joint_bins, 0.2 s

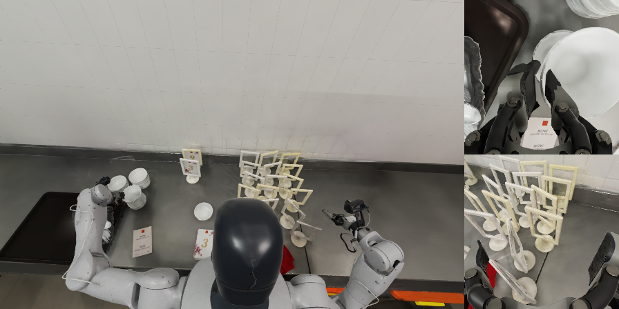R joints -91 -52 154 -122 0 -26 79, 356 -444 346, 90 37 -25, 38 -93 -3, 121. L joints 54 -18 -74 -64 5 10 -68, 456 644 134, 45 3 -89, 49 -84 22, 5. Camera -60 35 1157, 65 -1 -76, 3 -100 3

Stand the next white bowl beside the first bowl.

128 128 128 128 128 128 128 255 126 128 129 129 129 128 127 0
